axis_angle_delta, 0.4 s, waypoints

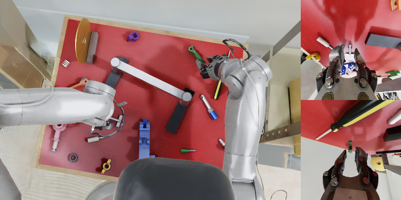R 521 -102 43, 34 37 -86, -73 68 0, 26. L 316 182 34, 0 0 -100, 98 -18 0, 25. Camera 179 26 1255, 16 2 -99, 13 -99 0

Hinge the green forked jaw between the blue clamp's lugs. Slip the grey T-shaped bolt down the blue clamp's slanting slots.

right position: 0.8 0.7 -1.5; rotation: -0.30 -0.67 -0.69 0.2
left position: 0.0 0.1 -2.1; rotation: 0.12 -0.27 -0.96 0.4; gripper: 2.4
